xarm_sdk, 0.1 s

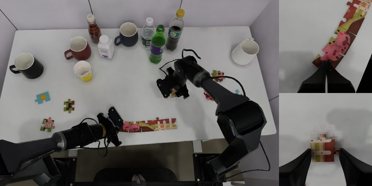R 319 -176 31, 0 0 -100, 89 45 1, 54. L 159 67 14, 27 -45 -85, -84 -55 2, 0. Camera -3 -2 848, 35 -3 -94, -2 -100 2
right.set_servo_cartesian([318.5, -175.9, 31.5, 179.7, 0.0, 116.5])
right.set_gripper_position(460)
left.set_servo_cartesian([159.4, 66.6, 14.2, 178.4, -31.3, -56.0])
left.set_gripper_position(0)

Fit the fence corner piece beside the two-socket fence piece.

right.set_servo_cartesian([281.2, -184.8, 41.6, 179.9, -0.1, 110.1])
right.set_gripper_position(367)
left.set_servo_cartesian([157.6, 69.4, 11.3, 178.6, -30.5, -56.3])
